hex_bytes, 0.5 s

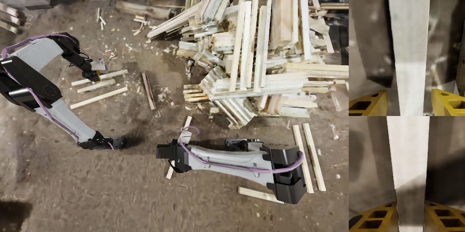R 27 586 -82, 0 100 -1, 94 -1 -35, 23. L -498 587 359, 0 100 0, 27 0 -96, 41. Camera 606, -1 99 16, 100 1 0

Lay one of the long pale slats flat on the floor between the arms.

8028028077F18257FF9807F97F582E7FD7F87F0E75
